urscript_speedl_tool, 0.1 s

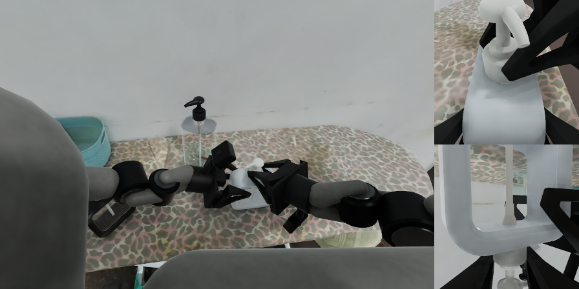R 86 378 283, -60 37 71, -77 -2 -64, 29. L 60 427 281, 91 38 13, 14 0 -99, 50. Base. Camera 509, 0 72 70, 100 0 0

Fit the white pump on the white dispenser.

speedl(in_tool([-0.045, 0.008, -0.001, -0.02, -0.05, 0.00]), a=5) # right
rq_move(202) # right
speedl(in_tool([0.000, 0.000, 0.000, 0.00, 0.00, 0.00]), a=5) # left
rq_move(142) # left
set_base([0.000, 0.000, 0.00])
